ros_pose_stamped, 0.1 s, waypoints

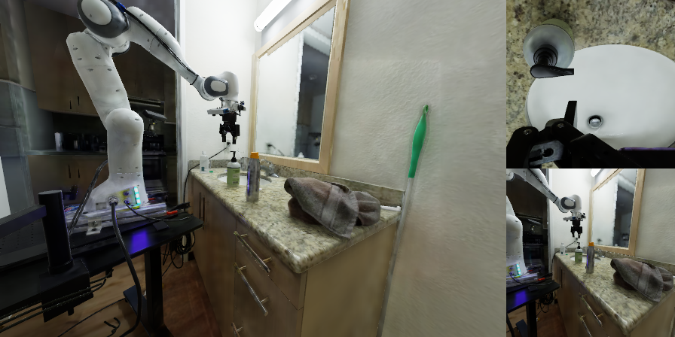R 183 417 221, -8 10 -99, -99 13 9, 88. Camera 821 -220 219, -58 80 -14, 80 59 5
pose: {position: {x: 0.1828, y: 0.4167, z: 0.2215}, orientation: {x: -0.656, y: 0.752, z: 0.063, w: 0.002}}
gripper: {position: 0.0878}

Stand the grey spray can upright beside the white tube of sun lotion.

pose: {position: {x: 0.3492, y: 0.3511, z: 0.2318}, orientation: {x: -0.504, y: 0.860, z: 0.055, w: 0.058}}
